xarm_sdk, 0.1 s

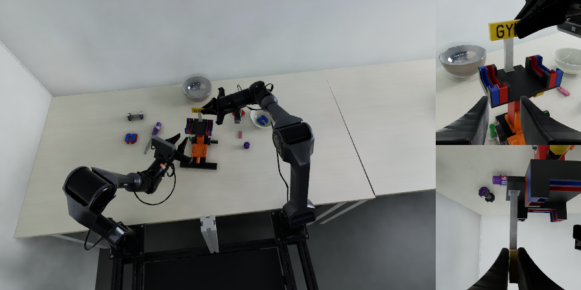R 431 -24 199, 13 86 -50, -99 15 1, 6. L 330 76 166, 82 -51 -23, -54 -84 -5, 28. Camera -156 -33 998, 47 -3 -88, -9 -100 -1
right.set_servo_cartesian([431.4, -24.0, 199.5, 178.8, 59.8, -99.7])
right.set_gripper_position(55)
left.set_servo_cartesian([329.8, 76.2, 166.3, -167.9, -76.1, -44.4])
left.set_gripper_position(238)

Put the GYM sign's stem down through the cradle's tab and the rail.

right.set_servo_cartesian([433.9, -25.5, 195.9, 178.4, 60.5, -100.6])
right.set_gripper_position(0)
left.set_servo_cartesian([329.9, 76.3, 166.5, -168.0, -76.0, -44.3])
left.set_gripper_position(243)
